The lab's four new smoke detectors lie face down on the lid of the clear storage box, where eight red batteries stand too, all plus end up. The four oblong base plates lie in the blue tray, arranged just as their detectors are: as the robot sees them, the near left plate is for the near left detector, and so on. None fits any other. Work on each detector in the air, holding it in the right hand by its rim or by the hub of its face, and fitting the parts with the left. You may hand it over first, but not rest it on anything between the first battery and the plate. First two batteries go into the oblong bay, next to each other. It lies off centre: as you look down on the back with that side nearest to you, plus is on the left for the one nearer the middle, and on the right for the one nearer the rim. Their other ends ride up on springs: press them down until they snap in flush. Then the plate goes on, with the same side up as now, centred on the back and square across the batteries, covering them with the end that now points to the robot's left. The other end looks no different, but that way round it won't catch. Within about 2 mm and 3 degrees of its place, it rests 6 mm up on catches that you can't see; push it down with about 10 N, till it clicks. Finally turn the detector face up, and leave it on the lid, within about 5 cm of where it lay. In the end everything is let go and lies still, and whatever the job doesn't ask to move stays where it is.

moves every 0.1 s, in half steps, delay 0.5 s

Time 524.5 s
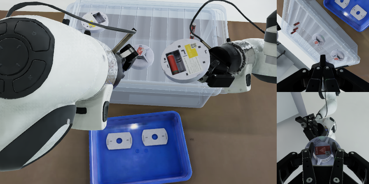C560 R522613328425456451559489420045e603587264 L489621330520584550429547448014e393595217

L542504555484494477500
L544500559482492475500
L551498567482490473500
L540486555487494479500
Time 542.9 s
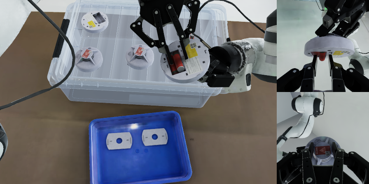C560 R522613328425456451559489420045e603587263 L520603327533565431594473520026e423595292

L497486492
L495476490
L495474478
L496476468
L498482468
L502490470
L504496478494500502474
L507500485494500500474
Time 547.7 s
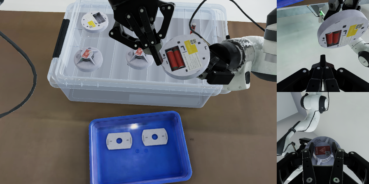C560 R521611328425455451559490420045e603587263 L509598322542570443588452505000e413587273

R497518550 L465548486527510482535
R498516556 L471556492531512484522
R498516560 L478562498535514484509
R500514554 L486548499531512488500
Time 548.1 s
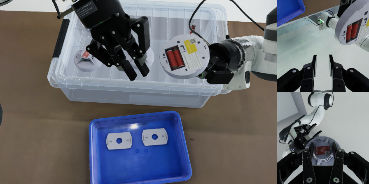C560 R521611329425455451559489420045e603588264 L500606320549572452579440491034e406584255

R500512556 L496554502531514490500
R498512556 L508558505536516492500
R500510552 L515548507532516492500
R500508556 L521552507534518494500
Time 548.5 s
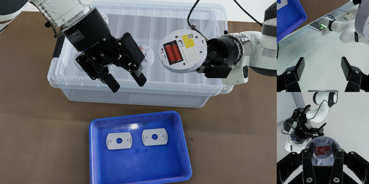C560 R520612333425456451559489420045e602589267 L496617319554573458572434477075e402585245

R500508558 L523556508536520496500
R500508554 L521544507532518496500
R500510556 L522548506532522498500
R500510558 L523550510534524500500
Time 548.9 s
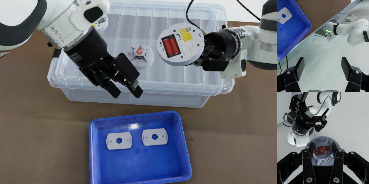C560 R520612338425457450559489420045e601590271 L496629320556576466565435462076e400586239

R502508554 L521540511532522500500
R502508556 L525546512532524502500
R502508558 L529550514532526504500
R502510552 L529542514528522504500
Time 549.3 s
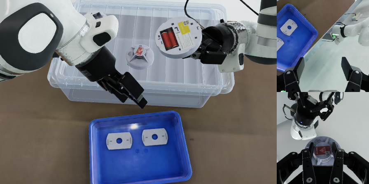C560 R519612343424457450559488420045e600592276 L499642322555579473558441444076e400587237

R502510554 L535548516526524506500
R500510556 L540554521526528506500
R502510552 L540546521522526506500
R502510554 L544552523523528508500
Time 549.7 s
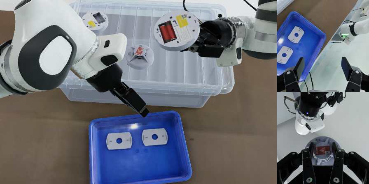C560 R519612348424458451559488420045e599593279 L500652324552583479552450431076e401587237

R502510556 L546556525523530510500
R502510552 L546546523521526509500
R502510552 L548552523521528511500
R502510554 L550558525521530513500
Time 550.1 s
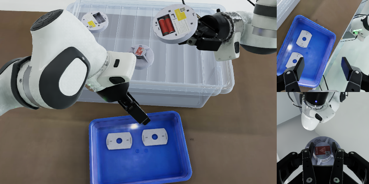C560 R518612353424458451559488420045e598596283 L502665325546588487543465417076e402587238

R501510548 L548548521517526511500
R503510544 L552552523517528511500
R503512538 L552558525517530513500
R504510532 L552548525515526511500
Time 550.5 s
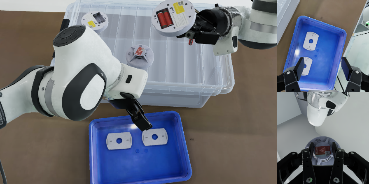C560 R518612358424458451559488420045e597598286 L504675327540591492535477409076e405586242

R504510526 L552556523511522509500
R505508522 L552562523511518507500
R505508520 L550554523508514505500
R505508520 L545562519504508502500
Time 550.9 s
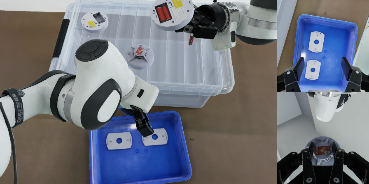C560 R517612362424458451559488420045e597600289 L506686329531595497523490403076e409585249

R505508518 L543568517
R505508512 L539566517
R502504506 L539562515
L539550515496496498500
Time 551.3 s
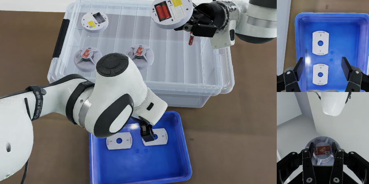C560 R517613363424458451559488420045e597601291 L509698331524597502510500400076e414585258

R498496498 L539540515496494498500
R498496496 L539528515498494496500
R500496496 L539520515498492496500
L537512515498492496500
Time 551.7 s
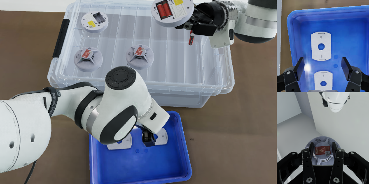C560 R518614366425456451559488420045e597603293 L510709331523597503506501400076e417586265

L537510513498492496500
L537508513498492496500
L537508513498492496500
L537508513498492496500
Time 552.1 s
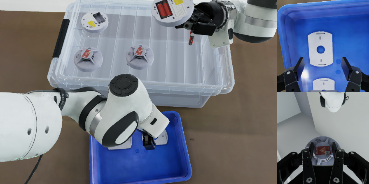C560 R518614366425456450560489420045e596603294 L510717331522598502505501400076e420588272

L535506514498492496500
L535502514498492496500
L535496514498492496500
L535492516498492496500
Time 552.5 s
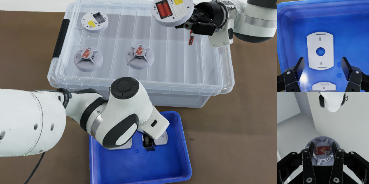C560 R518614366425456450560489420045e596603294 L511720331522598502505501400076e421588275

L535490516498492496500
L535490516500492496500
L535490516500492496500
L533490514498492496500
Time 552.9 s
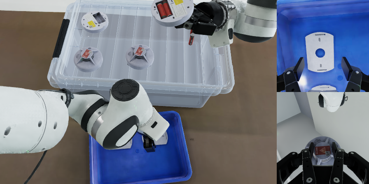C560 R518614366425456450560489421045e596603294 L511723331522598501505500400076e422589277

L529494510498494496500
L519498507
L508502503
L500500500
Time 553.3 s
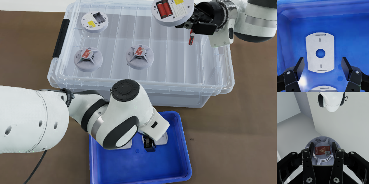C560 R518613366425456450560489421045e597603293 L511722332522597502506501400076e422589277

L496498498
L494496498
L494496498
L494496498
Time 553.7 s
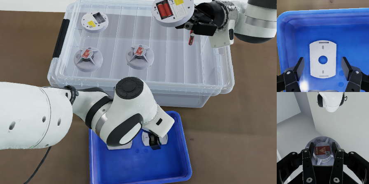C560 R518613365425456450560488421045e597603293 L515722333524597502509500400076e423590279

L494496498
L494496498
L494496498
L494496498
L494502498500502502500
L494506498
L494516498
L494526498500504502500
L494532498
L498536500
L502534502
L506532502
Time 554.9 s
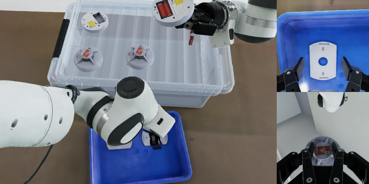C560 R518613366425456451559488420045e597603293 L516722333524597502508500400076e423590280

L508526501
L508522501
L508518503
L506516504
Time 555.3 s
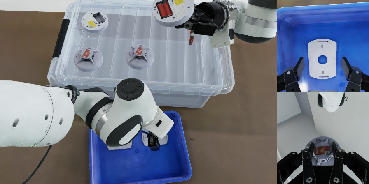C560 R518613366425456451559488420045e597603293 L514724333522597502507500400076e423591281

L506514504500500498490
L506514504500500498490
L506514502500500498490
L506512502
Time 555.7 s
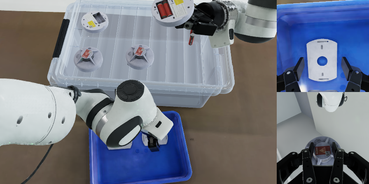C560 R518613365425456451559488420045e597603293 L514726332522597501507500400076e424591282

L504506502
hold
hold
hold
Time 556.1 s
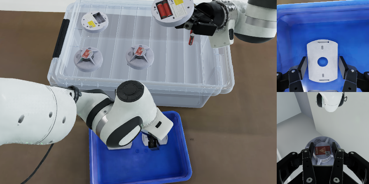C560 R518613365425456451559488420045e597603293 L515727333523597502506500400066e424592282

hold
hold
L500502500498500500460
L500502500498500500460
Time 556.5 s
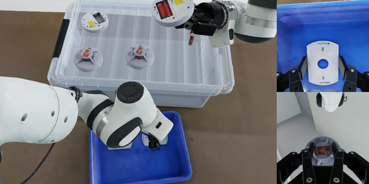C560 R518613365425456451559489420045e597603293 L515727333524597502507500400065e425592283

L500502500498500500460
L496500494498500502460
L496498494498500502460
L496498494498500502460
L496498494
L496498494
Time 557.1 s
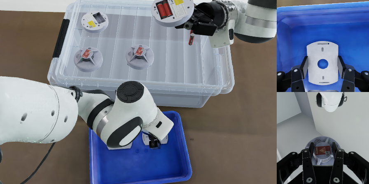C560 R518613365425456451559489420045e597603293 L515727333524597502507501400060e425592283

L496498494
L496498494
L496492496
L498486496
L496464496
L496440498
L494402498
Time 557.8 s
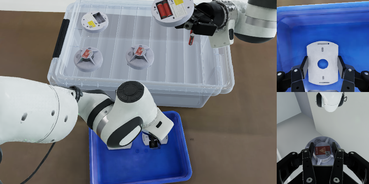C560 R518613365425456451559489420045e597603293 L515727333524597502507500400060e425592284

L492366499
L486336499506502496490
L480322499506504496490
L468322506508502495490
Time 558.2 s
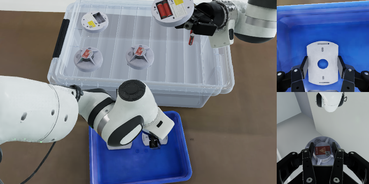C560 R518613365425456451559489420045e597603293 L515726333522598500507498400060e424591282

L461328513508502493490
L450338526507500489490
L442346536507500487490
L439350540505498486490
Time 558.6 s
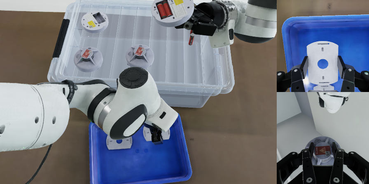C560 R518613365425456451559489420045e597603293 L516712333522598499508497400060e421588274

L439352542505498486490
L441352540505498484490
L442350538507500483490
L444350536507500483490
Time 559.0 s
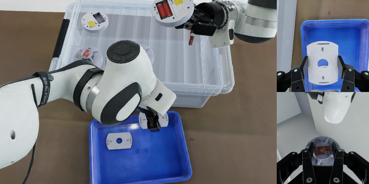C560 R518614365425456451559488420045e597603293 L512688335524597501510499400060e414585259

L446350534507500483490
L448350534505500482490
L448352534505500482490
L448352536505500482490
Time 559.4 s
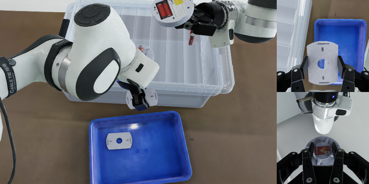C560 R518614365425456451559488420045e597603293 L502667343528596503513499401060e408585251

L450352535507500481490
L460348531507502481490
L468346526507502481490
L491342517505502484490
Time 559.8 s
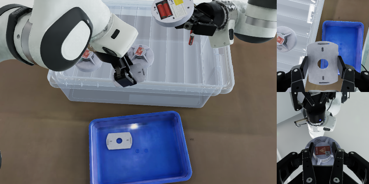C560 R518614365425456451559488420045e597603293 L493647350534594505517500401060e405585247

L509340511505502484490
L543354513503502484490
L569368517501500484490
L592406524501502488490
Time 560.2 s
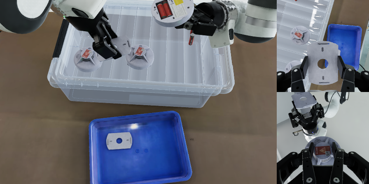C560 R518613365425456451559489420045e597603293 L485627357539592508521500402060e403585247

L610434525499504490490
L616456522500504494490
L616468522500504496490
L610474525
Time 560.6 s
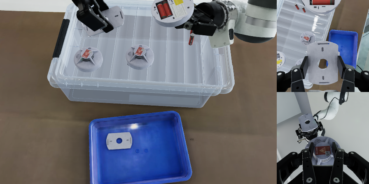C560 R518613365425456451559489420045e597603293 L483605358544589511522501402060e403585250

L602474523
L571474519504502496490
L563480518506502496490
L553484516506502496490
